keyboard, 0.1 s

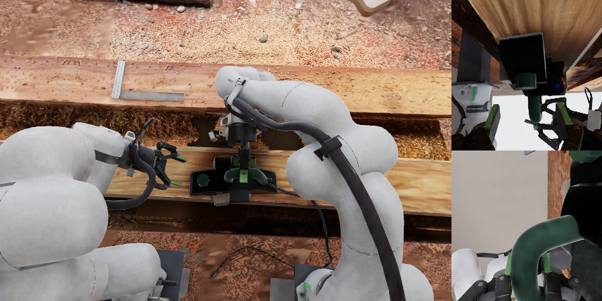R 68 968 271, -3 26 -96, 5 96 26, 32. L -127 988 296, 80 58 -13, 16 0 99, 71. Camera 1112, 1 94 35, 100 -1 0

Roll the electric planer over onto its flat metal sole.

R> x31 L> x1
